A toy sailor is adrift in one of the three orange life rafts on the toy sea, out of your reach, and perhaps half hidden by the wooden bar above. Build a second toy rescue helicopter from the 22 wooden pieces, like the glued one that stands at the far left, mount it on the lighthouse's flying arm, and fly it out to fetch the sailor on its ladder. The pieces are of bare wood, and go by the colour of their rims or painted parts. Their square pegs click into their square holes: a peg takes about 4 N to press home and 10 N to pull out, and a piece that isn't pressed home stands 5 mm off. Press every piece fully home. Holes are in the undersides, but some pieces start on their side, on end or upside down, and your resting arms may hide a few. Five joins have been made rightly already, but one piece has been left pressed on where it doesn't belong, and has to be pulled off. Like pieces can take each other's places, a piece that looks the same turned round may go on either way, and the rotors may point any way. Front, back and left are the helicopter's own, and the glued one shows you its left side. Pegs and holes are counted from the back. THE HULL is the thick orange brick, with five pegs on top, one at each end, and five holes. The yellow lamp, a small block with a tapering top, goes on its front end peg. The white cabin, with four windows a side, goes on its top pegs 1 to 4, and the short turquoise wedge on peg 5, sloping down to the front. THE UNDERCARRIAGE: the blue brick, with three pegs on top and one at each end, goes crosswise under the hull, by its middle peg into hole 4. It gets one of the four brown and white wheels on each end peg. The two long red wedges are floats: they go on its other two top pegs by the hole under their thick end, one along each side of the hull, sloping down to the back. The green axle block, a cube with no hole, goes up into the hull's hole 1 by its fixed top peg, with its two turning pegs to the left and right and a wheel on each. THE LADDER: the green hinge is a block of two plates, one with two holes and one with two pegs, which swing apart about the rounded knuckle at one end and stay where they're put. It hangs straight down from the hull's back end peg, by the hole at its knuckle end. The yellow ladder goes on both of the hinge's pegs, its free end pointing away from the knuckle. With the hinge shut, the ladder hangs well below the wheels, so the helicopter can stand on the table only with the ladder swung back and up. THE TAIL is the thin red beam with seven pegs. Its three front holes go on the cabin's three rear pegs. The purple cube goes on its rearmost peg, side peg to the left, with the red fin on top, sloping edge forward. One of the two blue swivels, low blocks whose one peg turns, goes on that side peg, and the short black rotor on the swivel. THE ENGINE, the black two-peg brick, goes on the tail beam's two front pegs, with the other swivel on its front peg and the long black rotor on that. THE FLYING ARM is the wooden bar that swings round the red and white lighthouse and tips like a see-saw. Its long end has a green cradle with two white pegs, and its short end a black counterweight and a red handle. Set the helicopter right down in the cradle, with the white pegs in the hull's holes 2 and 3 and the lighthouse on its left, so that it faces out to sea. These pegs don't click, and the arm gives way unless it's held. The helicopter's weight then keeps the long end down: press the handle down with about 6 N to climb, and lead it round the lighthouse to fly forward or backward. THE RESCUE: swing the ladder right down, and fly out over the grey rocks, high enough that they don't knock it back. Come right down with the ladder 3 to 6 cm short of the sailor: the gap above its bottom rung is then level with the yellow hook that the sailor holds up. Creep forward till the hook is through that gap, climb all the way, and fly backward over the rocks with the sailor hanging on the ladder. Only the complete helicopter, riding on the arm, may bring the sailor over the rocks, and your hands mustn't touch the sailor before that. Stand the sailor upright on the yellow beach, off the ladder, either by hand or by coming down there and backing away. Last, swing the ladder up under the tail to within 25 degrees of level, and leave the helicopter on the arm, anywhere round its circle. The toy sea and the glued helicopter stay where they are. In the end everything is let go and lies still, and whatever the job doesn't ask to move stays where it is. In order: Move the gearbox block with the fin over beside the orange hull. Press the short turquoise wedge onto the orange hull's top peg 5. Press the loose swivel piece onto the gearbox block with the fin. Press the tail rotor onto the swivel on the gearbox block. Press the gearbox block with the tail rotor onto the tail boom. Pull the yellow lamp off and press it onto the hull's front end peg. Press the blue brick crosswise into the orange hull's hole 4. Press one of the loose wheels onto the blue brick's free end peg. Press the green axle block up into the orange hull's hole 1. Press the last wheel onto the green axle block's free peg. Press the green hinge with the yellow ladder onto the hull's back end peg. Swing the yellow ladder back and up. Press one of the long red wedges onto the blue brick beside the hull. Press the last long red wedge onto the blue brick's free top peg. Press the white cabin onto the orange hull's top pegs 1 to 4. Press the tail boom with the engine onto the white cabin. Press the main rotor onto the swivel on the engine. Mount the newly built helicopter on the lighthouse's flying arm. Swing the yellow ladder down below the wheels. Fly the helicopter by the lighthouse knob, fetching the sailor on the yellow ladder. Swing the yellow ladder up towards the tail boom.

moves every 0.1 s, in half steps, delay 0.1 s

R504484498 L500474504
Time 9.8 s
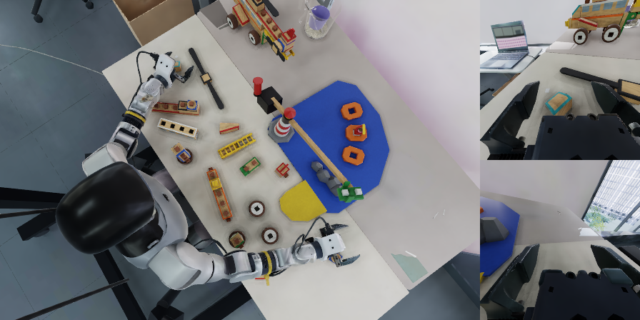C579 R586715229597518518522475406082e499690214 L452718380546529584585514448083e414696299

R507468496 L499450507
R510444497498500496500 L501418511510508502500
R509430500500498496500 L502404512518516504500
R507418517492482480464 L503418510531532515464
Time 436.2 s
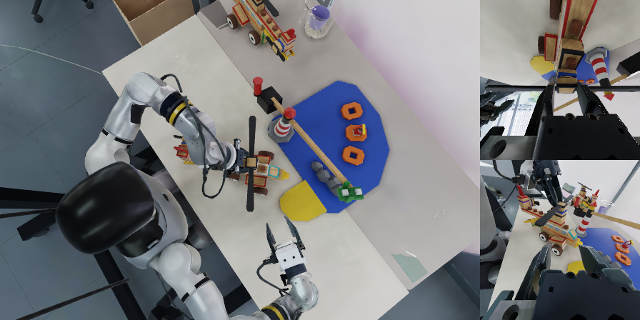C579 R523679246473534590593485534043e501643192 L507681282553585503496500600031e453637312

L495506494497438504490
L495506496500438504490
L496506497500440504490
L497506499502442504490
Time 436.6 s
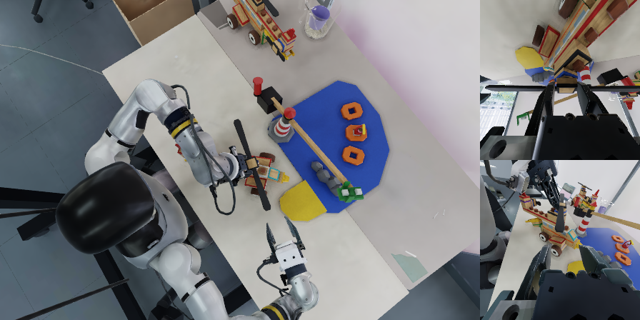C579 R523679246473534590593485534043e501643192 L507681280548585520460501592031e458636308

L497506504501450502490e522478461
L499504507501454502490e516472462
L497506508501472502514
L497508508499486503513
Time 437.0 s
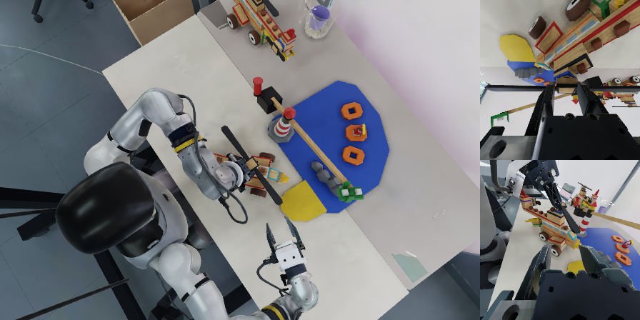C579 R523679246473534590593485534043e501643192 L507681280541586531438501579032e461633302

L497506508502496504511
L495510507
L496510505
L495512503
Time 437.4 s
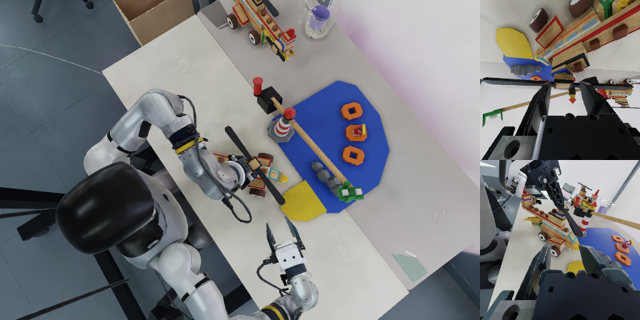C579 R523679246473534590593485534043e501643192 L507681280541585532436502577043e461633301

L495510503
R497500499503502501539 L496506502
R496500500503504501539 L496504502
R492500502505506502525 L496498500
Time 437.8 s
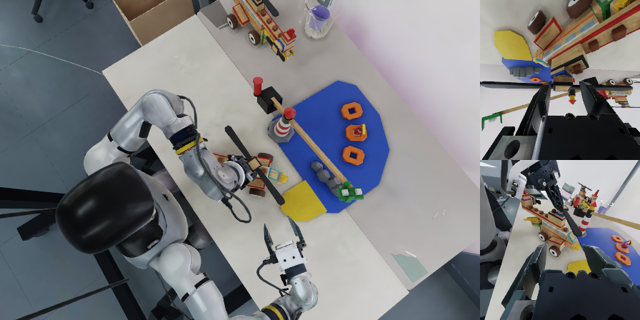C579 R523679246474533591593485532076e501643192 L507681280540585533437500578043e461632301

R489504501505506502506 L494492497e491472487
R483504502508506503500 L488478490e486458482
R480502501508510503500 L485468488
R467500506516520505500 L477464483
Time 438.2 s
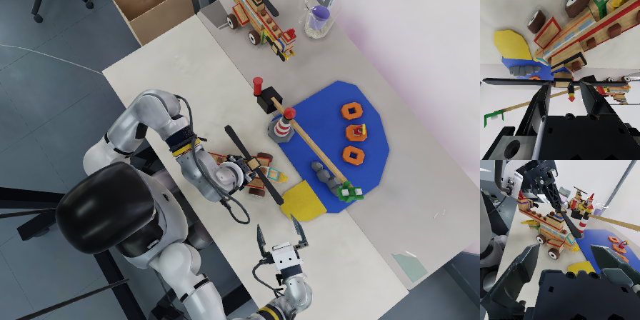C579 R522679246479528594595484526081e498643190 L505678280540585534437498577043e460627299

R454502511522526507500 L475452479
R446504517525526509500 L481454503500504491506e462458497
R449506523523524508500 L489466531503506485506e450462513
R454508524520522508500 L490478557508508480500
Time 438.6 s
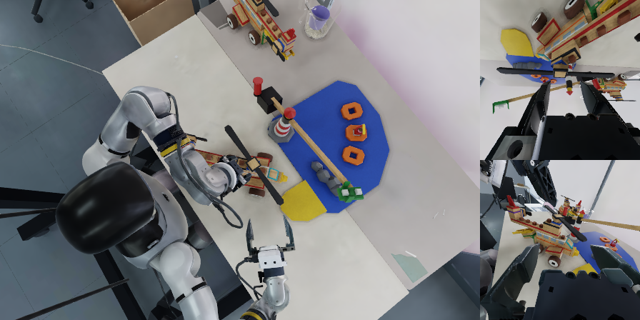C579 R516679248496515599599485506081e496643188 L502670281544583534437502578049e454623300

R456510523518518509500e526506516 L489486565509512479500
R459512521516516510500 L493478576513516473500
R462512522514514509500 L494474582515516469500
R462512527515514508500 L492480588515518467500
